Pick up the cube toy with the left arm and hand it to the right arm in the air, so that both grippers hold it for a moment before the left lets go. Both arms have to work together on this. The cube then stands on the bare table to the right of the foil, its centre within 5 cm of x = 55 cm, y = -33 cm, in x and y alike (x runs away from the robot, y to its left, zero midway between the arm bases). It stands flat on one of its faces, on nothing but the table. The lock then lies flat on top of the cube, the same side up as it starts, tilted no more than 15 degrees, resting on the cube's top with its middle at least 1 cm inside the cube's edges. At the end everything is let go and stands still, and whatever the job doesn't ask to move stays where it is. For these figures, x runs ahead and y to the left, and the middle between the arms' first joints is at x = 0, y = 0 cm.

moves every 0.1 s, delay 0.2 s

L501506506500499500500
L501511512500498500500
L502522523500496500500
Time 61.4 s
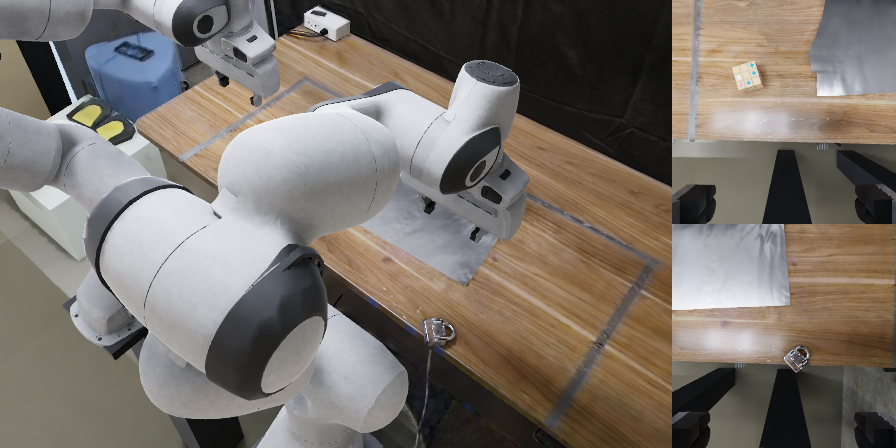C550 R545680402498600499576501436078e471594315 L451678485500600502576502435078e376595395

L503533532499494500500
L504546544498492501500
L505556552497491502500
L507564559497490502500
L509568565497489503500
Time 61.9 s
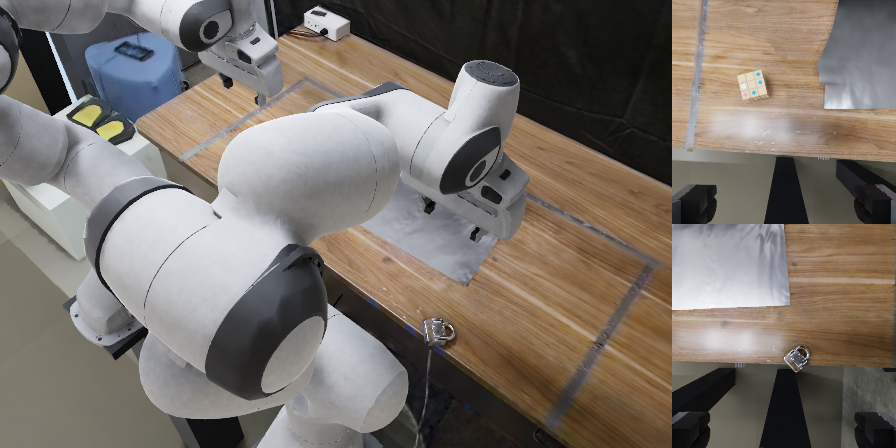C550 R545680402498600499576501436078e471594315 L451683491502600504578501438078e381592400

L510573566497489503500
L510576566497489503500
L510576559497489503500
L510576553497489502500
L509569541498491501500
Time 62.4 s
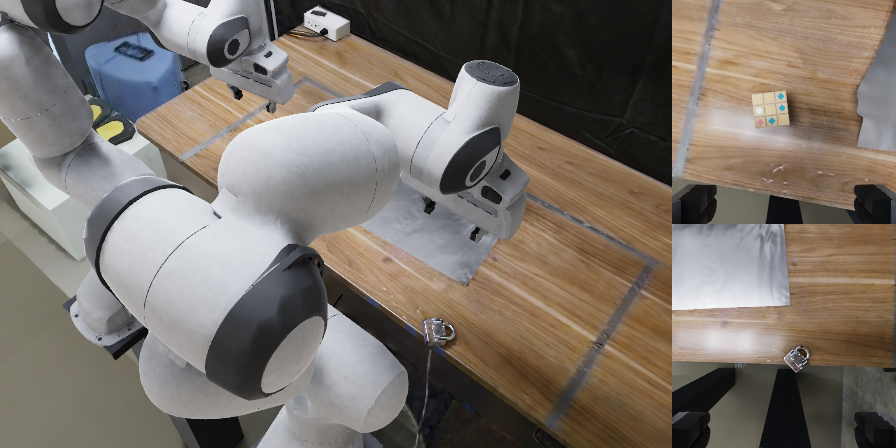C550 R545680402498600499576501436078e471594315 L453707513502600502586500449078e401588429

L508562532498492500500
L506549522499494500500
L505538515499496500500
L504524510
L503513507
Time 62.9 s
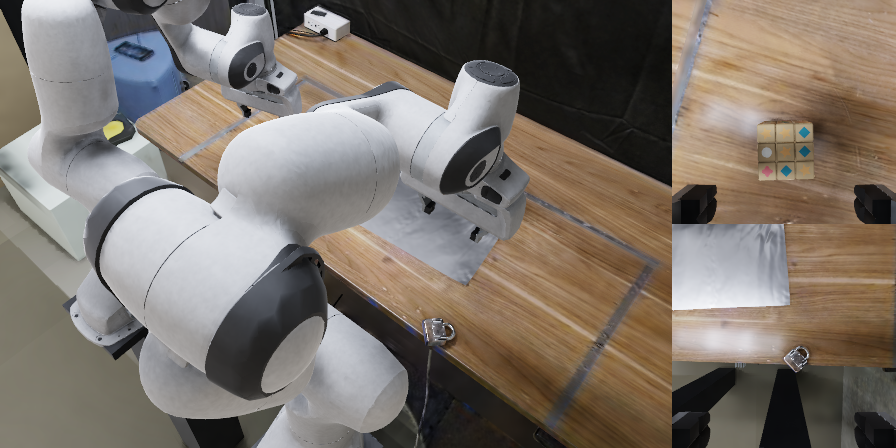C550 R545680402498600499576501436078e471594315 L454729524500600500590500456078e416595451

L503507506
L503504505
L502504504
L502505503
L501505503
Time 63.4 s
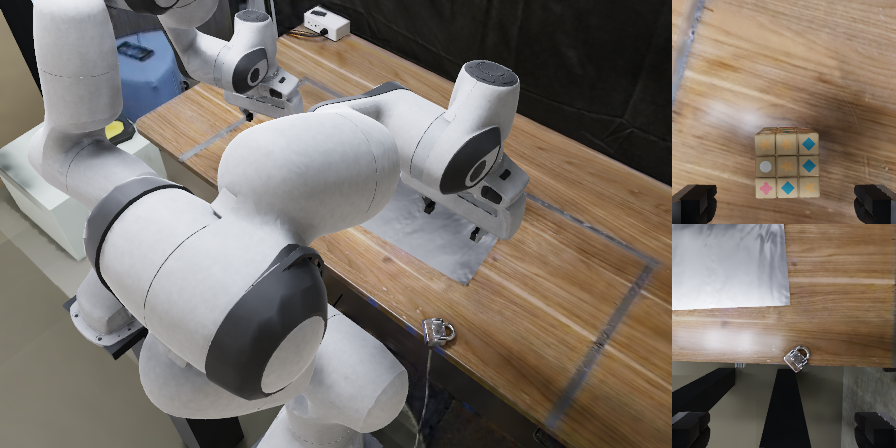C550 R545680402498600499576501436078e471594315 L455732526500600500590500457078e418598455

L501505502
L501503502
L501502501
hold
hold
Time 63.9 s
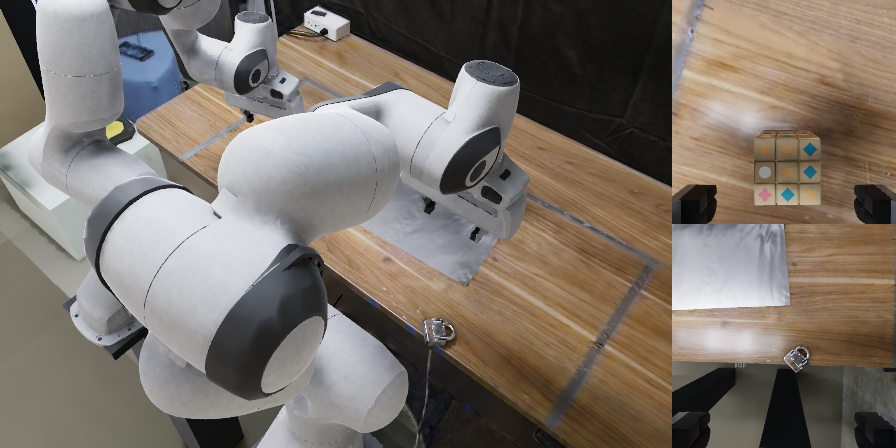C550 R545680402498600499576501436078e471594315 L455734526500600500591500458078e419598456

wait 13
L499508498
L499518497
L499531496
L499542496
L499544497
L499543499
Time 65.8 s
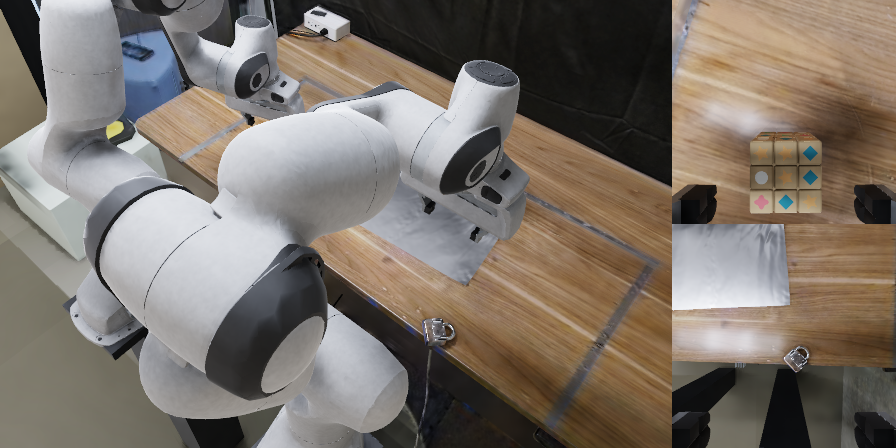C550 R545680402498600499576501436078e471594315 L456737526501600500591500459078e420600458

L500533502
L501525504
L502516506
L502510505
L502506505
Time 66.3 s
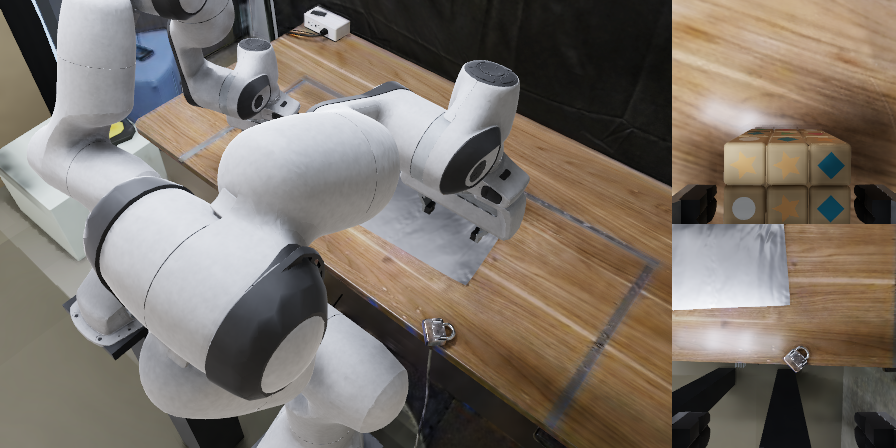C550 R545680402498600499576501436078e471594315 L455748524500600500591500459078e424605465

L501505504
L501505504500501500495
L501505503500501500495
L501505503500501500491
L500504502500501500491
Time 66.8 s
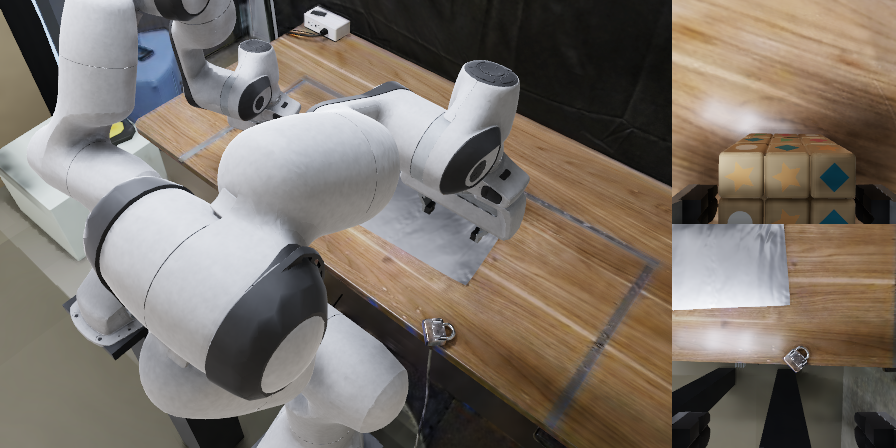C550 R545680402498600499576501436078e471594315 L455749525500600500591500459073e425606466

L500503501500501500495
L500501501500501500491
L500500500500500500491
L500499500500500500495
L500499500500500500491
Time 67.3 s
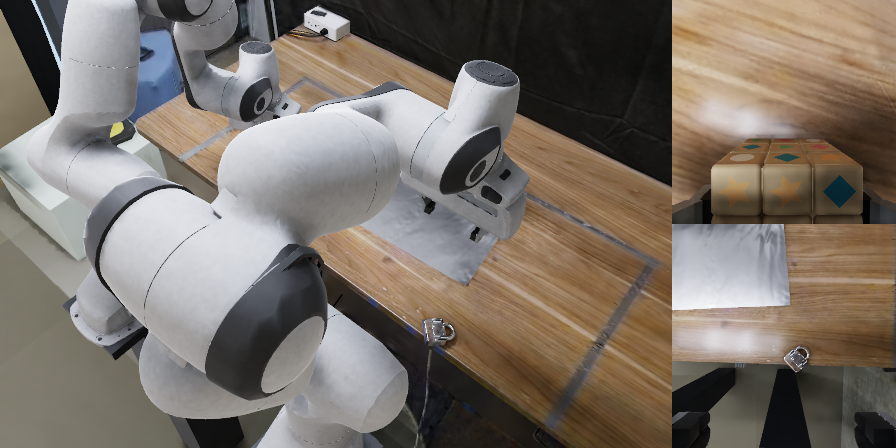C550 R545680402498600499576501436078e471594315 L455751525500600500591500458057e426608467

L500499500500500500495
L500499500500500500495
L500499500500500500495
L500499500500500500506
hold
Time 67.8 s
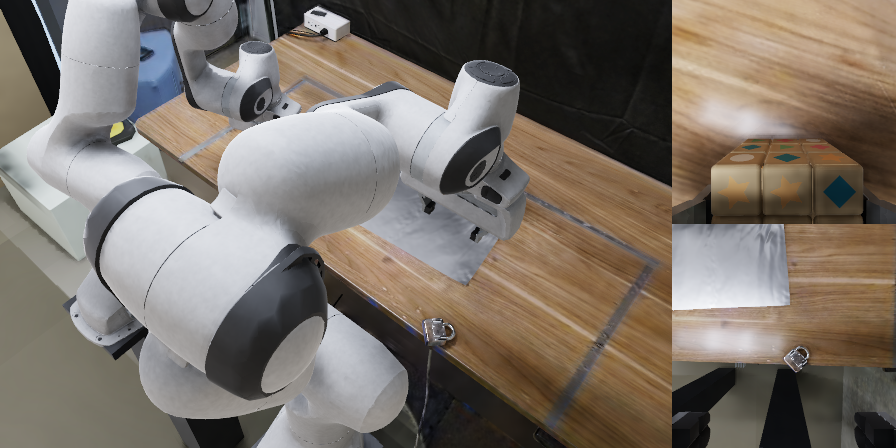C550 R545680402498600499576501436078e471594315 L456751525500600500591500458056e426607467

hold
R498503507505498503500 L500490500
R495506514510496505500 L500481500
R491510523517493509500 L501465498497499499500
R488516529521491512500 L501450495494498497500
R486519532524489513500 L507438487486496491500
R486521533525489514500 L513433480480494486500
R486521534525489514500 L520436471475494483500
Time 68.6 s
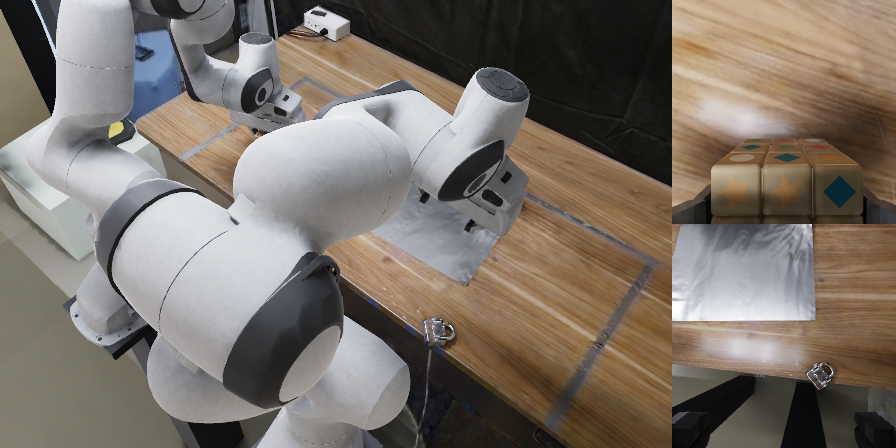C550 R543681409490598516580518442078e475594314 L457744526502600497592497460056e423604464

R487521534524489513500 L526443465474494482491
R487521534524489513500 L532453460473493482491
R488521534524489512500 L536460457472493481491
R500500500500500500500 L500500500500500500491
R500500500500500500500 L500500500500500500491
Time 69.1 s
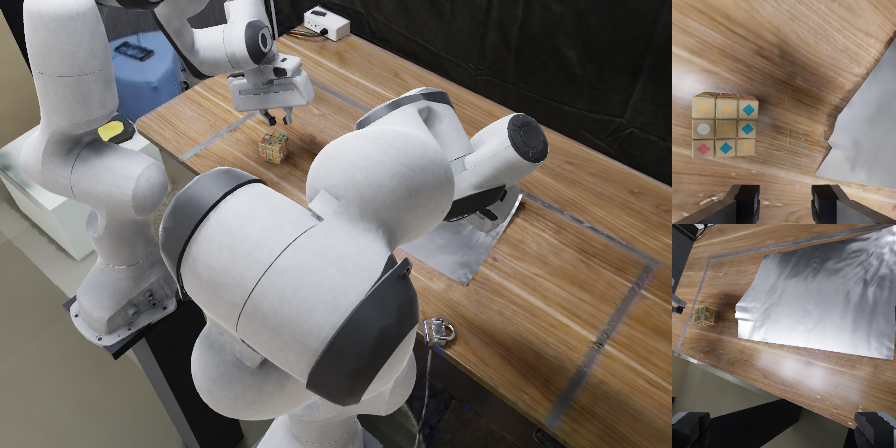C550 R538686422469584545580548465078e489592314 L467724516526591468590465475032e414597455

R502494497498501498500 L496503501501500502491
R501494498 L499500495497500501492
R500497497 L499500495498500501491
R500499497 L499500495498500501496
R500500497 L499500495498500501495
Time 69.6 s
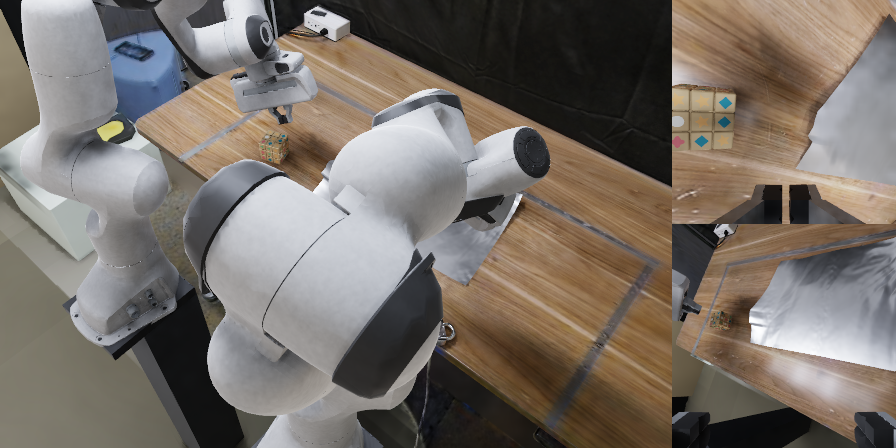C550 R537687424466581548580552469078e493591315 L469722516530590467590462477004e414596455

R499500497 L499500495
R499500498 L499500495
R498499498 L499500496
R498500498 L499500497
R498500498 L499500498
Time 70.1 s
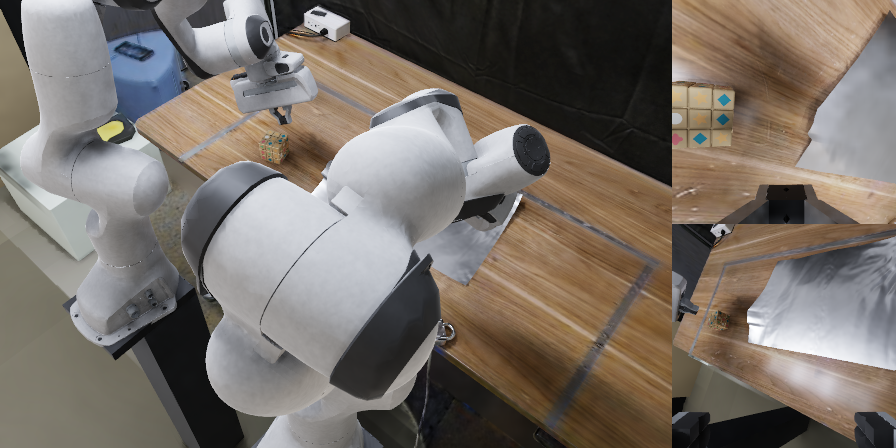C550 R538687424467582547580551468078e492591315 L469722515529589466589462477000e414596455

hold
hold
hold
L493503504506502506540
L487507510513504511540
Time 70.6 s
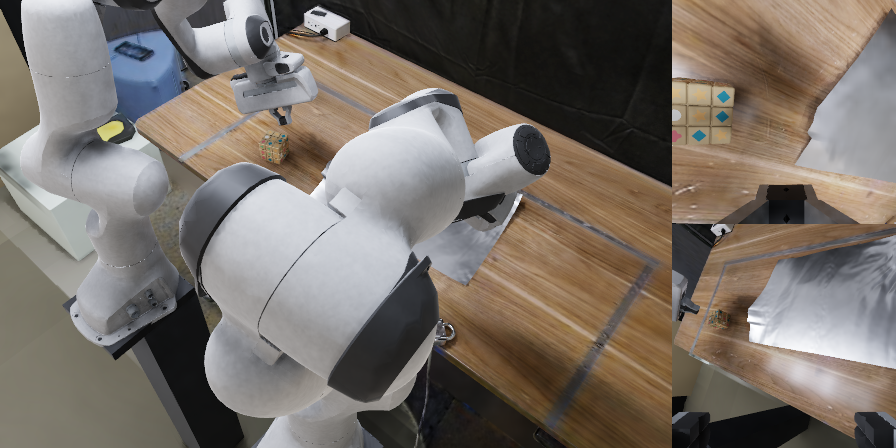C550 R537687423467582547580551468078e492592314 L469722515529589466590462478000e414596455

L482511516521506517540
L480513518525507519540
L479515518524506518532
L479517517523506516518
L483518514516504511500
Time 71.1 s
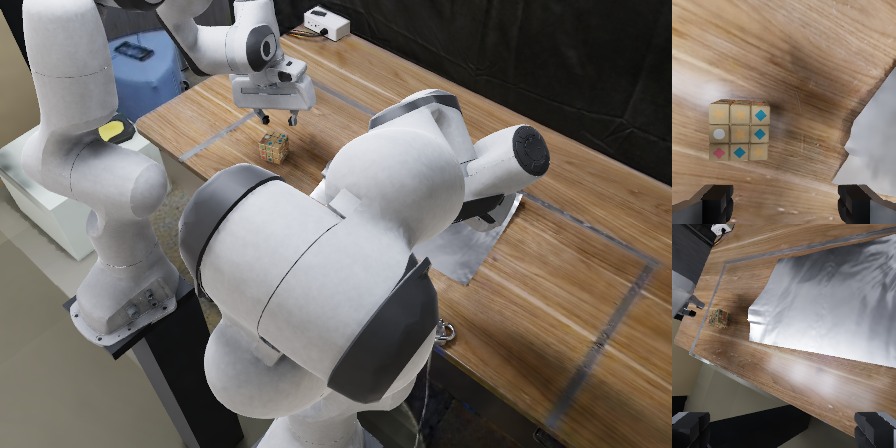C550 R537687423467582547580551468078e492592314 L464726519512598481593483467067e415596454

L488521511509502505500
L493516508505501502500
L496512507503501501500
L498507506503501500500
L500503506503501500500
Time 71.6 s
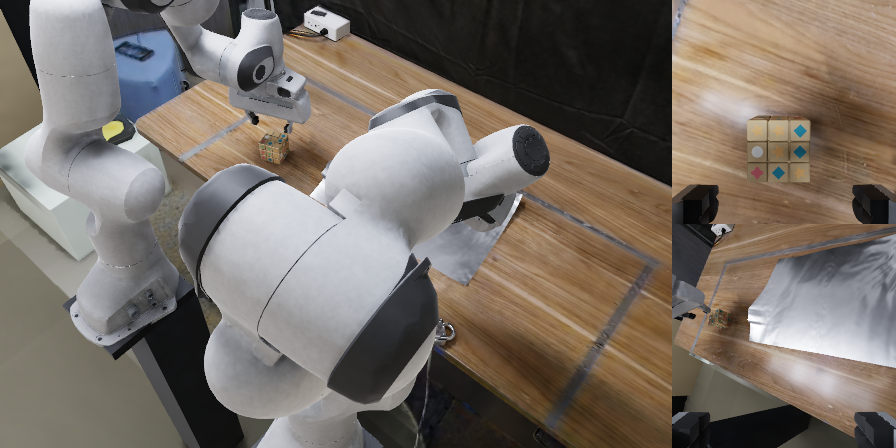C550 R537687423467582547580551468078e492592314 L459732522500600495593498462076e417597455

L500501506503501500500
L500501505503501500500
L500502504
L500502502
L500502501
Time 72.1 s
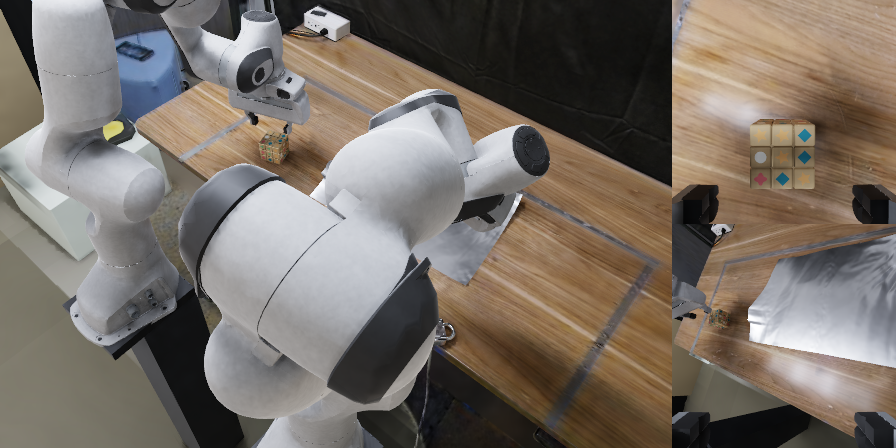C550 R537687423467582547580551468078e492592314 L459732523500600497592499462076e418598456

hold
hold
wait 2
L500509499
L500519499
L499532498
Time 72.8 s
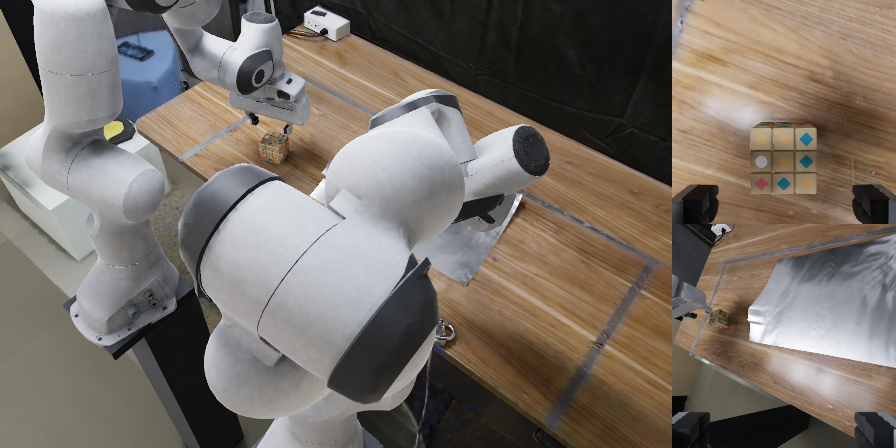C550 R537687423467582547580551468078e492592314 L459733524500600498592500461076e418599457

L499541498
L500541499
L500538500
L502529502
L503520504
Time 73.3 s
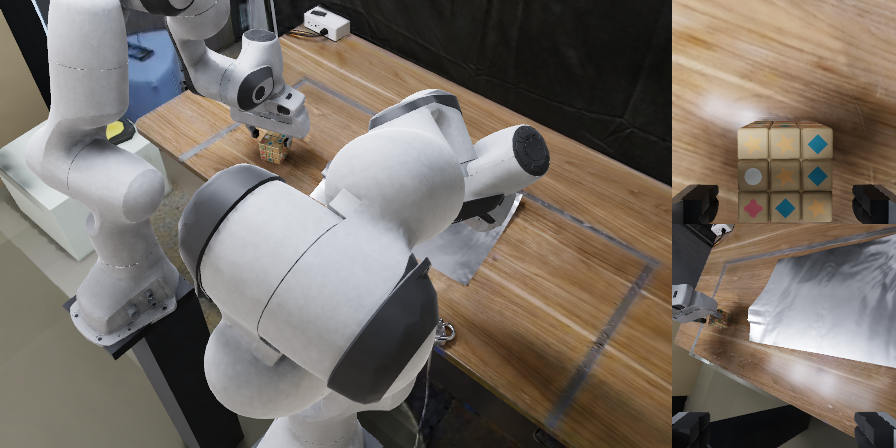C550 R537687423467582547580551468078e492592314 L458744522500600498592500461076e422603463

L503511506
L503505506
L503501506
L503500505
L503500504500500500494
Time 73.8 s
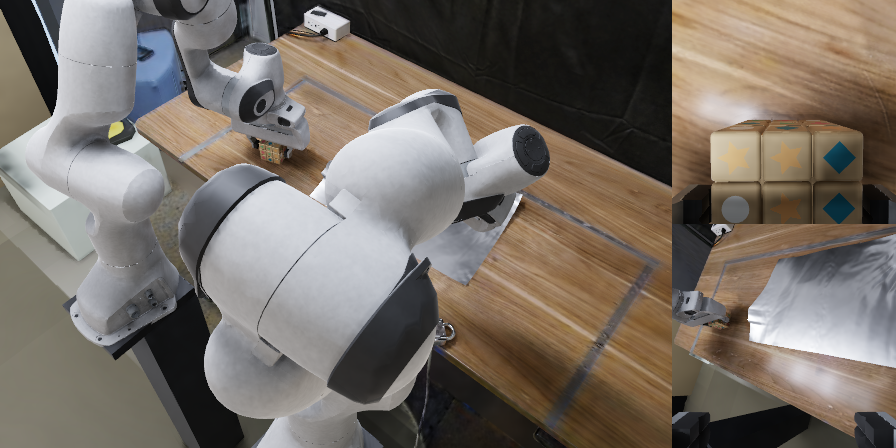C550 R537687423467582547580551468078e492592314 L458751522499600498592500461076e425607467

L502500503500500500494
L501501502500500500489
L500501501499500500489
L500501500499500500494
L500500499499500500489
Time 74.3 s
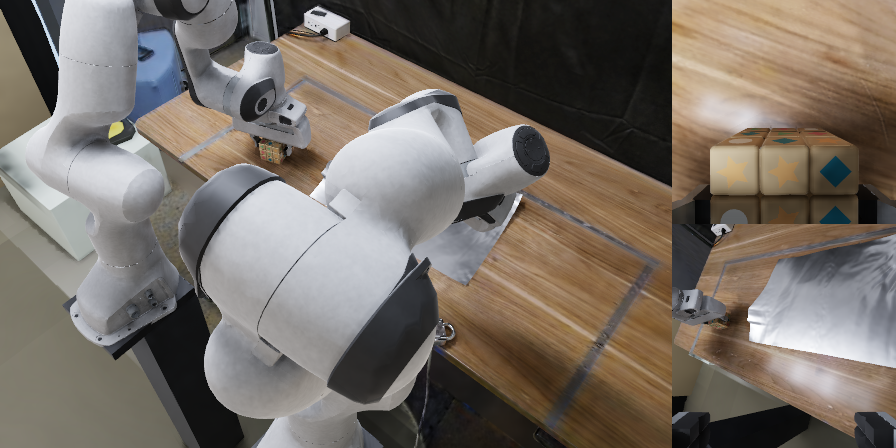C550 R537687423467582547580551468078e492592314 L458750523500600498592500461066e425607468

L499500499499500500494
L499500499499500500494
L499500499499500500494
L499500499499500500504
hold
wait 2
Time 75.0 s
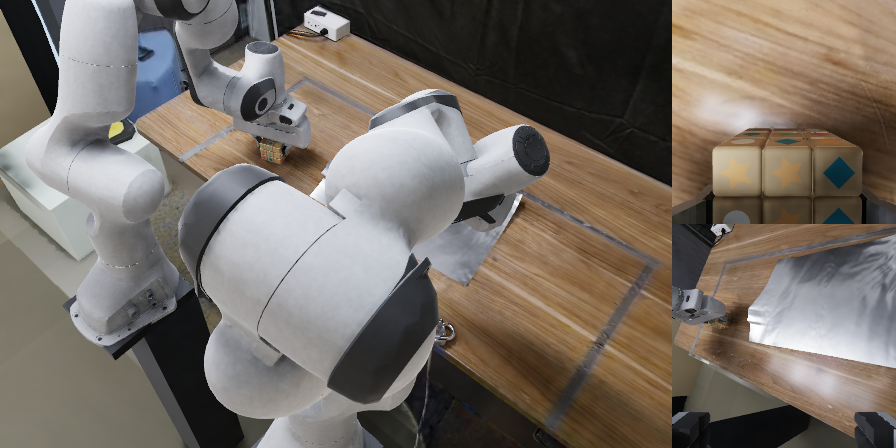C550 R537687423467582547580551468078e492592314 L459750524500600498592500461056e425607468

hold
hold
hold
hold
hold
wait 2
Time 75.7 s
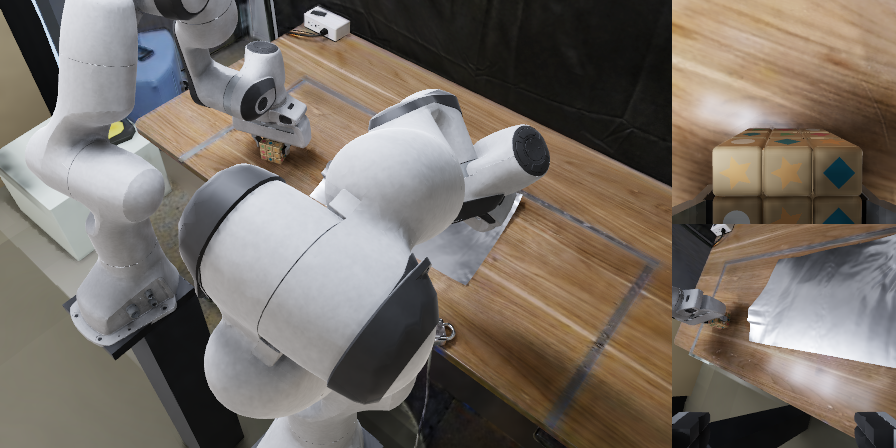C550 R537687423467582547580551468078e492592314 L458750524500600498592499462056e424607468

hold
R499502504503499501500 L500492498
R498503508505498503500 L500483498
R495506515510497505500 L501466497498499499500
R493508521513496508500 L503451498496499496500
R492510526515494509500 L511438492490496490500
R493511528516494509500 L517431487484494485500
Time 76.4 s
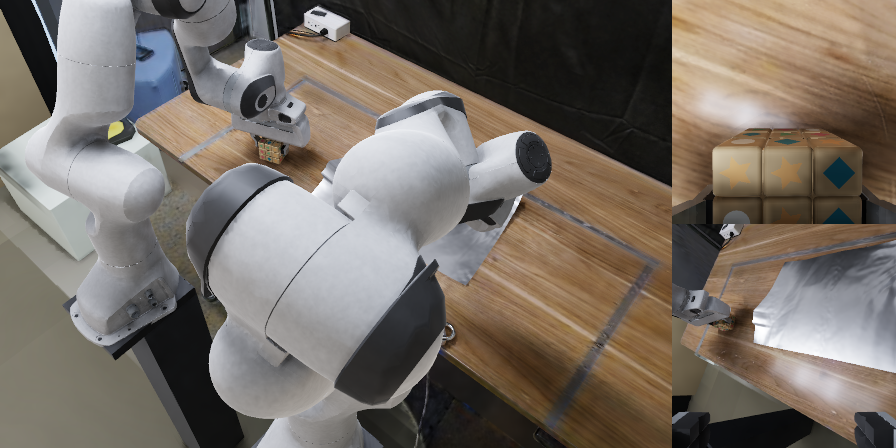C550 R537688424464578551580554473078e494592315 L458748523499600495592499462056e423606466

R495510531517494509500 L524433479480493481500
R497509532517493509500 L529439474478493480500
R497508533517493509500 L534448469477493480500
R497507534518493509500 L537456467477493480500
R498507535518493509500 L539463465477492480500
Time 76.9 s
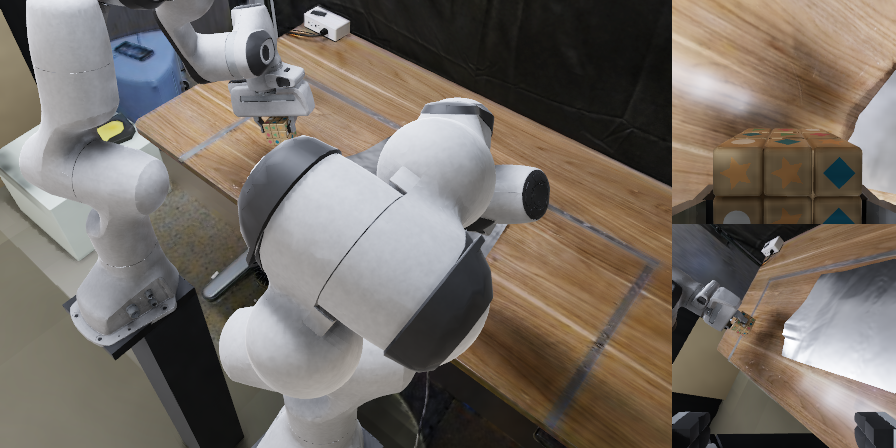C550 R533692430453564561575565490078e503591320 L464730517517595473593476472056e415598458

R498507535518493508500 L540467465476492480500
R499508536518493508500 L540471464476491481500
R500509536518493507500 L540473464476491481500
R500511536518493507500 L541476464476491481500
R500513537517493507500 L541480463475491481500
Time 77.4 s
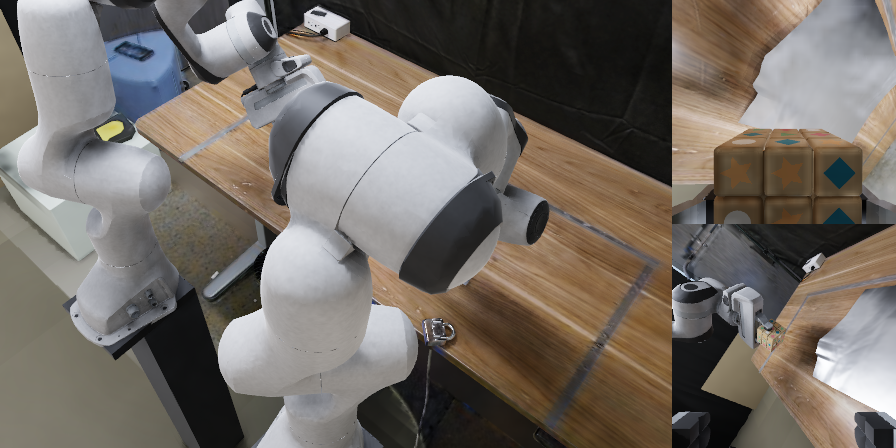C550 R529694439439540569565574514078e507589340 L480715500546570445583444498056e413596455

R500514537517493506500 L541484462475492481500
R500515537517493506500 L540487461474492481500
R500515536518493506500 L540489461474492482500
R500515535518493507500 L540490460474491482500
R501514533516494506500 L537491462477492484500
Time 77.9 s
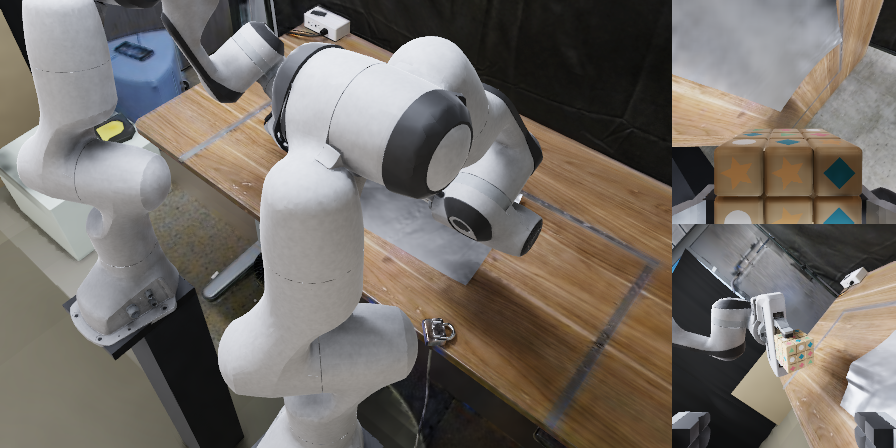C550 R526697448430518569555575536078e506593366 L497706485566533433564429528056e414598458

R502514531514495506500 L534492464479493486500
R502511528510497504500 L526495471487496492500
R502507525507499502500 L520498477493497497500
R503503520505500501500 L512500486497499500500
R503498515505500501500 L506501491
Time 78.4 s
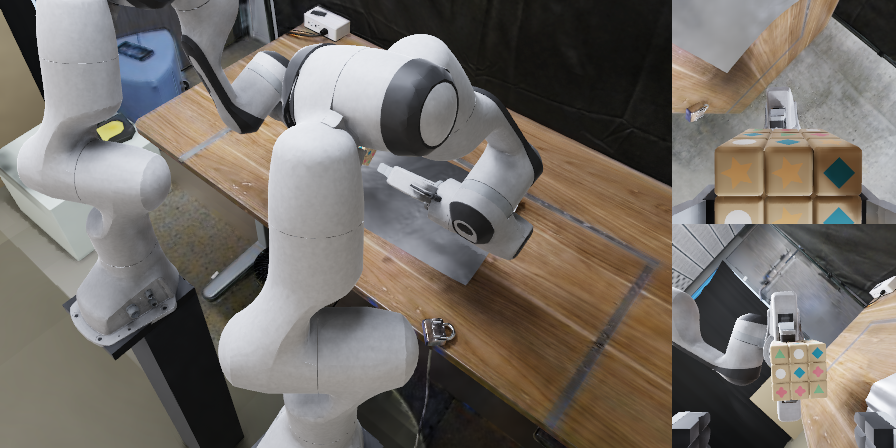C550 R524702456425504566547573550078e507602385 L510702472575501434547429552056e417602464

R504496512504500501500 L501502494
R504496511504501501500 L500503496
R504496510504501501500 L500503496
R504497510504501501500 L500503496
R503498509503500501500 L500503497
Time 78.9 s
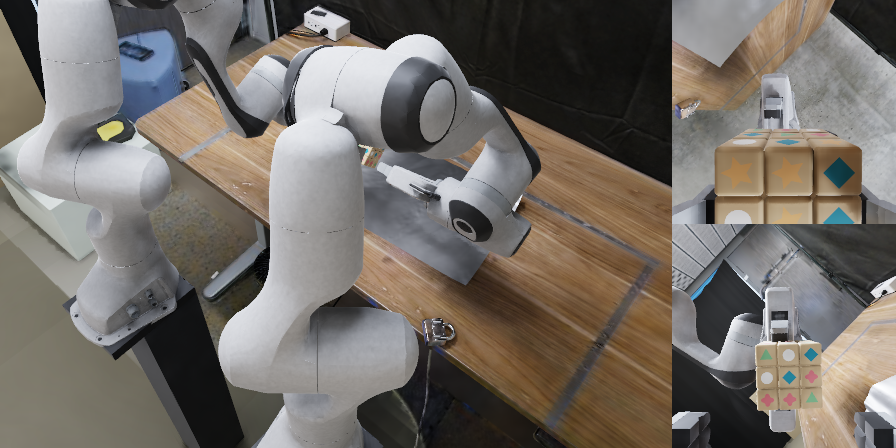C550 R525703458424503565547572551078e507604387 L513701470575499434546429554056e418603464

R502500506 L500503498
R501501504 L499502500
L499501501
L499500502
hold
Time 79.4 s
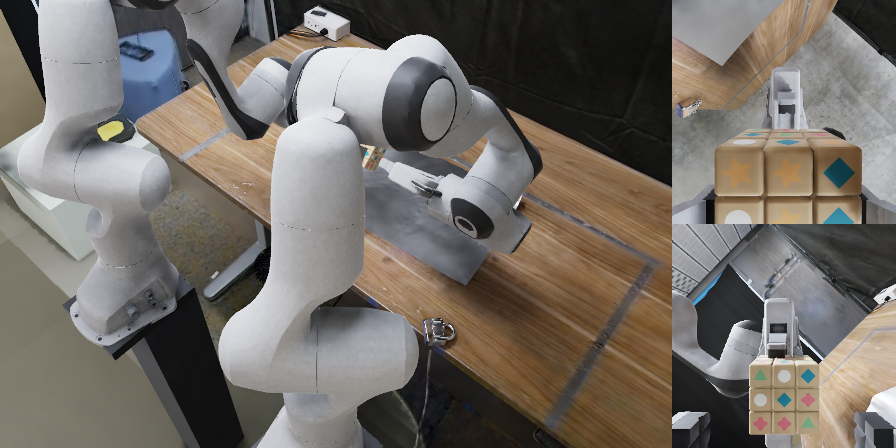C550 R525703460424500565546571553078e507605389 L513702469575499434546430554056e419603464

hold
hold
hold
hold
hold
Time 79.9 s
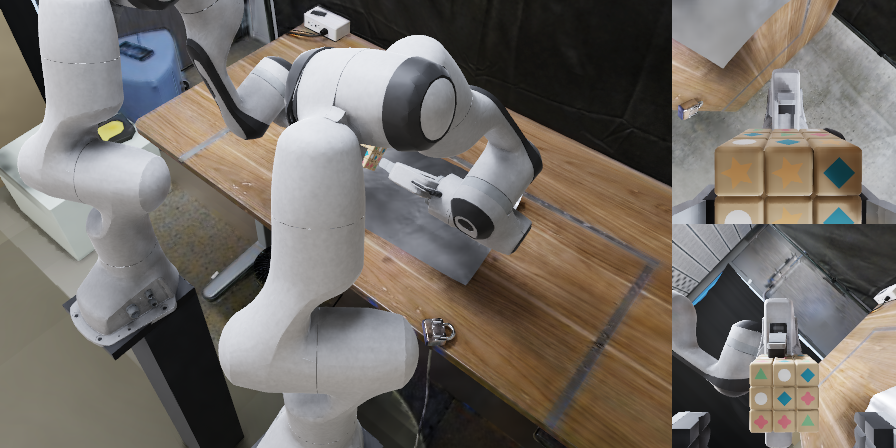C550 R526703460424500565546571553078e507606389 L513702469575500434547430554056e419602464

hold
hold
hold
hold
hold
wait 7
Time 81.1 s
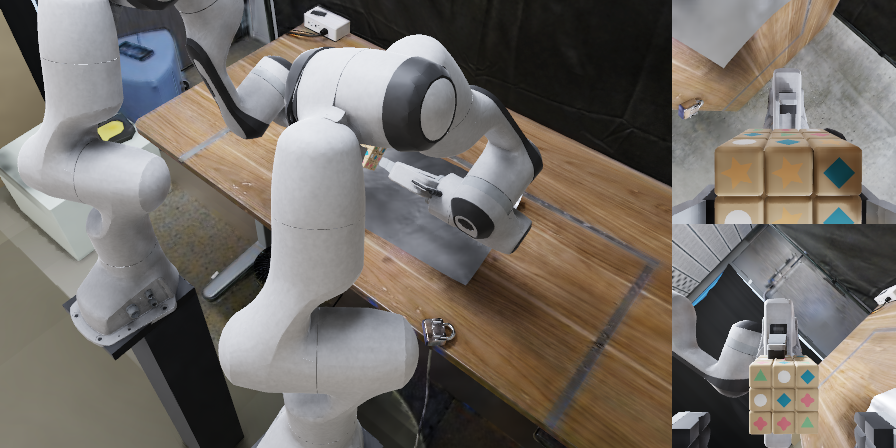C550 R526702460424500565546571553078e507606389 L513702469575500434547430554056e419602463

R492502505
R485503511
R476503519500501501500
R470504526
R470504526
R473503524
R481502518
R488501514
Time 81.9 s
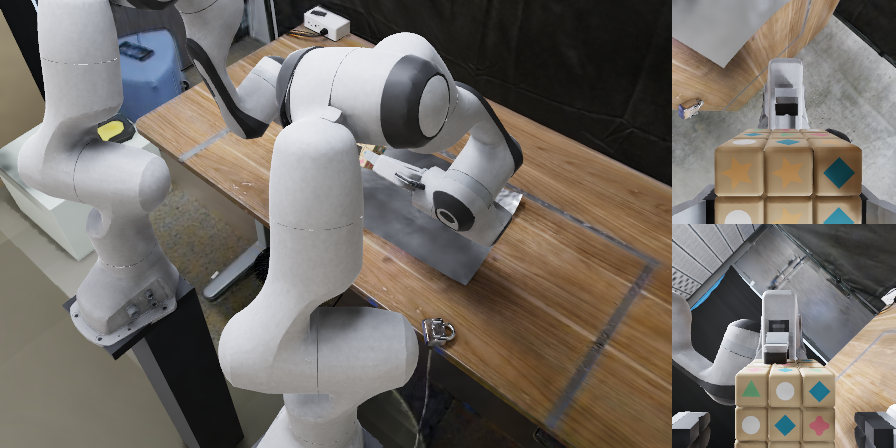C550 R517703467424498565545571555078e505606390 L513702469575500434547430554056e419602463

R495501510
R498501507497501499500
R500502506497501499500
R499502505
R499502505498501500494
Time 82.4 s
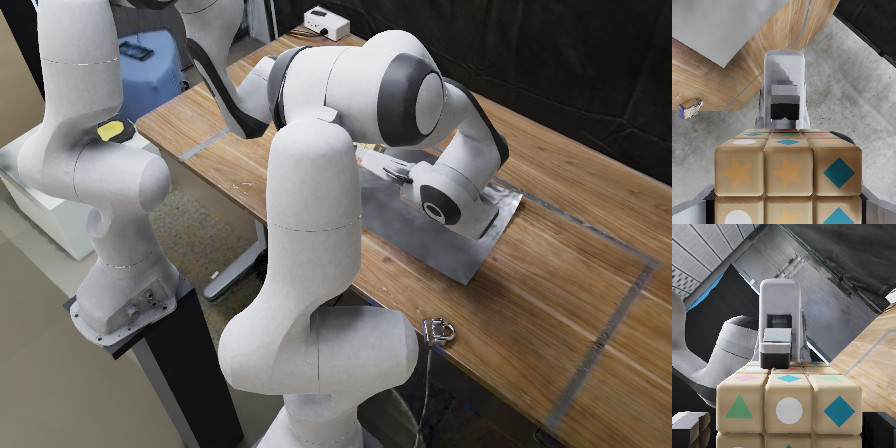C550 R513703470424498565546570555078e503605390 L513702469575500434547430554056e419602463

R499502505498501500494
R499502505498501500489
R499501504498500500489
R499500503499500500489
R500500502500500500489
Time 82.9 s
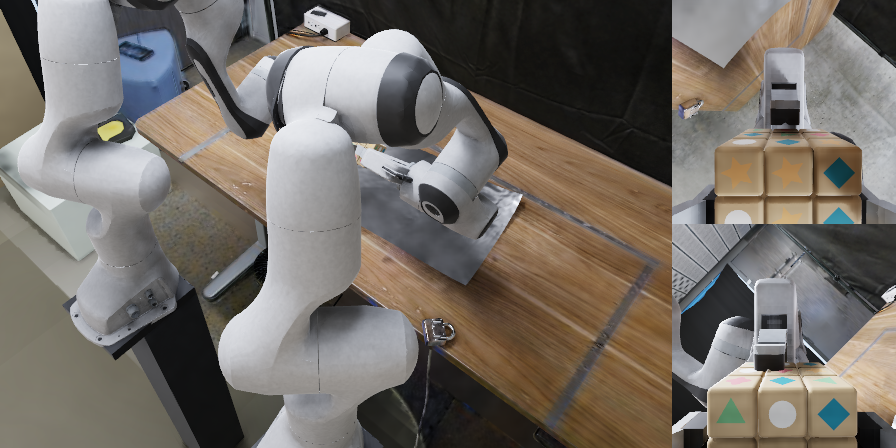C550 R513703471425499566546571553061e503605390 L512702469575500434547430554056e419602463

R500500501500500500494
R500499501500500500494
R500499501500500500494
R500499501500500500504
hold
